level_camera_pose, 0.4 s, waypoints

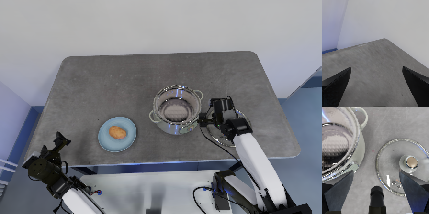R 229 689 362, 6 82 56, 100 -5 -3, 77. L -480 714 270, -45 22 86, 73 -46 50, 88. Camera 867, -1 85 52, 100 1 0
R557672340506582556600495497077 L380679318455522586573454550088

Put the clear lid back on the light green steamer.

R586689343522576562594501465078 L380679318455523586573454550088
